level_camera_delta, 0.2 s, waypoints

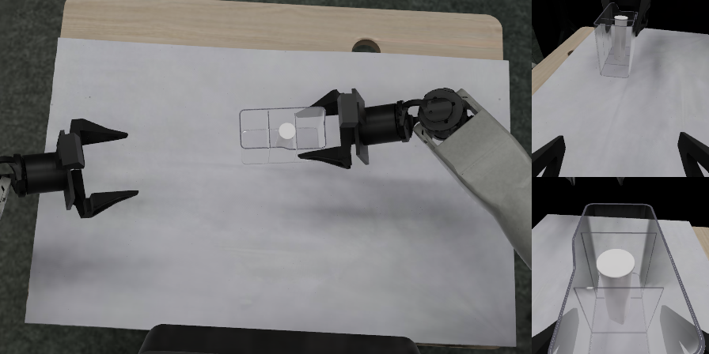R 60 1138 351, -95 32 -4, -5 -1 100, 62. L -210 1113 297, 92 33 19, 20 0 -98, 89. Camera 1272, 0 97 24, 100 0 0

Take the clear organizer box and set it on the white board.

R560510510499508499492 L478498494500500502501
